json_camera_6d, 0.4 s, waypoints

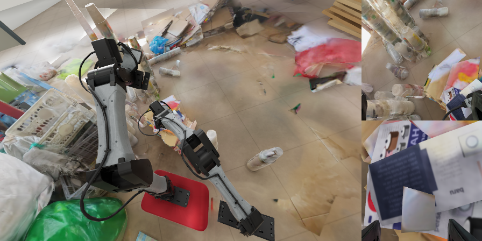R -105 18 839, -16 14 98, 98 -11 17, 60. L -197 -188 568, -4 -34 94, 96 24 13, 97. Camera 964, -16 -49 -86
{"right": {"position": [-0.105, 0.018, 0.839], "rotation": [-0.136, -0.984, 0.116, 0.978, -0.114, 0.174], "gripper": 0.060}, "left": {"position": [-0.197, -0.188, 0.568], "rotation": [0.268, -0.910, -0.315, 0.962, 0.238, 0.131], "gripper": 0.097}}

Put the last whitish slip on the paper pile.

{"right": {"position": [-0.091, 0.014, 0.804], "rotation": [-0.130, -0.982, 0.140, 0.986, -0.113, 0.121], "gripper": 0.063}, "left": {"position": [-0.197, -0.188, 0.568], "rotation": [0.268, -0.911, -0.314, 0.962, 0.239, 0.130], "gripper": 0.098}}
